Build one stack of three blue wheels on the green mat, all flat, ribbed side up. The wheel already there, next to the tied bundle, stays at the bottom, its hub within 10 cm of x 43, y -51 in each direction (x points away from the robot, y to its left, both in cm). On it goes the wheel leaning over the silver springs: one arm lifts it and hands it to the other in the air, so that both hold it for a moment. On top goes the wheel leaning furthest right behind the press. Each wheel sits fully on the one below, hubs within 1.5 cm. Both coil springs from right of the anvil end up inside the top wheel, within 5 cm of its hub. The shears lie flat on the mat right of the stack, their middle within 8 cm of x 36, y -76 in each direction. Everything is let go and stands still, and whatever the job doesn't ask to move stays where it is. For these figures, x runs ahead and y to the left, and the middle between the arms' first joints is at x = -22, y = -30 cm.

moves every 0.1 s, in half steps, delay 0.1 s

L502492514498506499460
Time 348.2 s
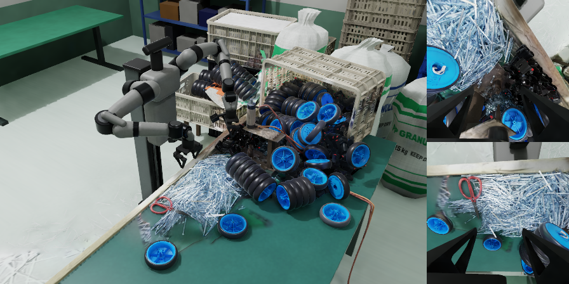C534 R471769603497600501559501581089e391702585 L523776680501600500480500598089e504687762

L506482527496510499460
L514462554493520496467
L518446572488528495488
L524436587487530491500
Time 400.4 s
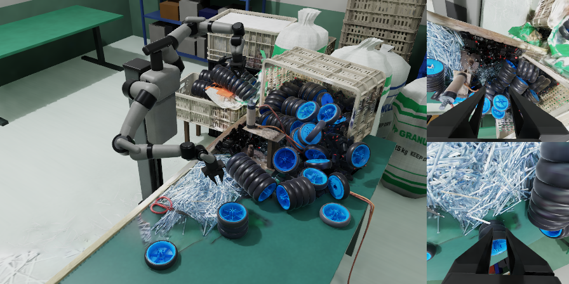C534 R508787588530595498589473538024e403734591 L537719734517598509531486594044e467663773

R497496530498482499500
R497498518498490501500
R497498518498490501500
R496496520498486501500
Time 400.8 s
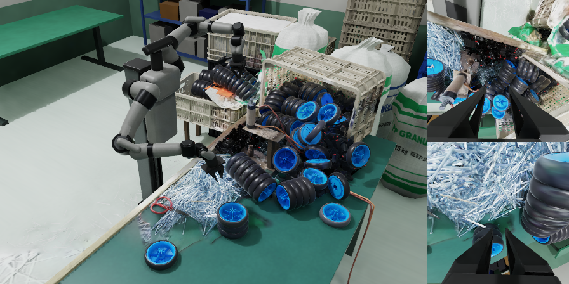C534 R508786594531595501584473546024e403734591 L537719734517598509531486594044e467663773

R495498531498482501500
R498496530499482498500
R498496530499482498500
R499498517498490501500
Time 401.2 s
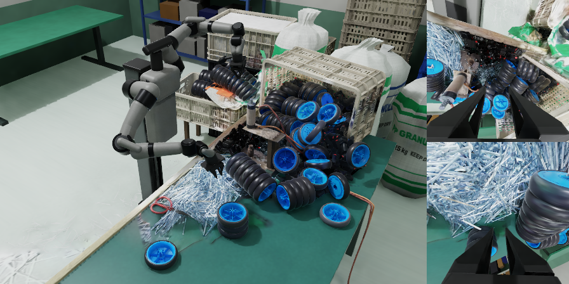C534 R507785599531595504578472555024e403734591 L537719734517598509531486594044e467663773

R499498519498490501500
R499496525498486499500
R497496532498482499500
R499496532499482498500
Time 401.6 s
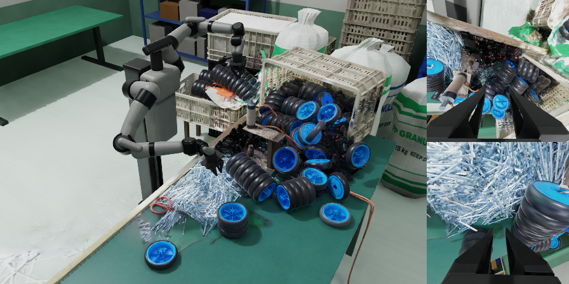C534 R507785603531595506574473562024e404733591 L537719734517598509531486594044e467663773

R501494531499482498500
R501496518500490500500
R499496519498490501500
R499496525498486499500
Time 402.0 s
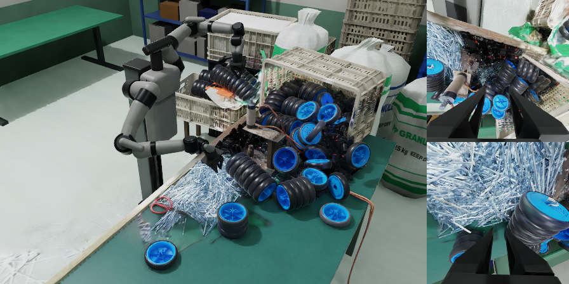C534 R507784608531595509567472569024e405733591 L537719734517598509531486594044e467663773

R498496534499482498500
R499496532499482498500
R500494529498482499500
R502496520498490501500
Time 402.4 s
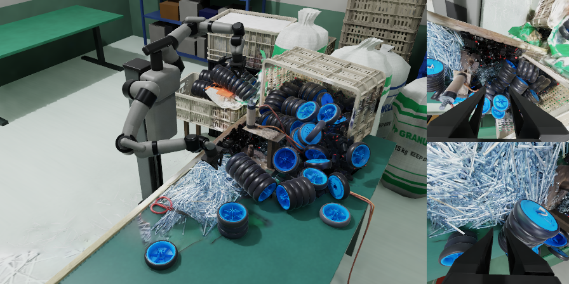C534 R507783614530595511559472576024e407734591 L537719734517598509531486594044e467663773

R499496519500490500500
R499498523499486498500
R497498530498482499500
R499498532498482501500
